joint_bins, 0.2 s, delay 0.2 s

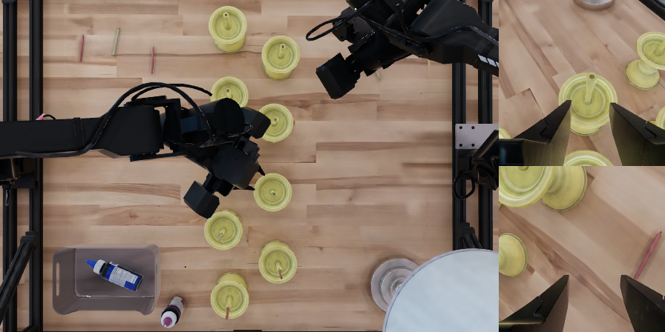R joints -40 94 62 -44 -17 17, 176 -175 83, -8 38 -92, 56 -75 -35, 36. L joints 7 103 73 -18 29 28, -26 -11 148, -42 -63 -66, -84 54 2, 26. Camera -7 -5 852, 0 0 -100, 0 -100 0

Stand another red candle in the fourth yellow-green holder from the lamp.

127 132 132 123 133 139 119 128 128 128 128 128 128 84
